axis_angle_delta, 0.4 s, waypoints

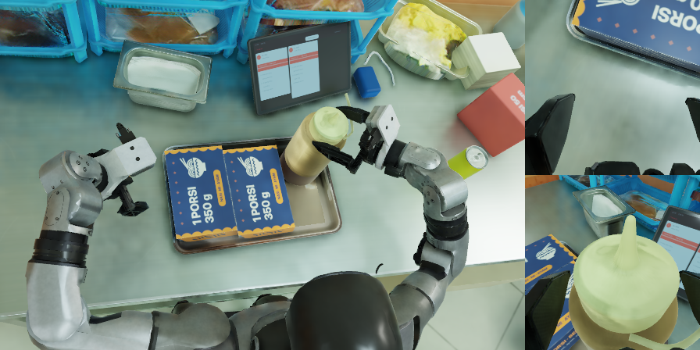R 347 -98 190, 57 74 -35, 80 -61 1, 81. L 270 233 100, 21 -48 -85, -91 -41 1, 81. Camera -3 194 849, 36 -23 -91, -7 -97 22

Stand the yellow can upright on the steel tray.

right position: -3.3 -7.8 2.4; rotation: -0.06 0.10 -0.99 5.5; gripper: 8.1
left position: 0.0 0.0 0.0; rotation: -0.02 0.53 -0.85 0.1; gripper: 8.1
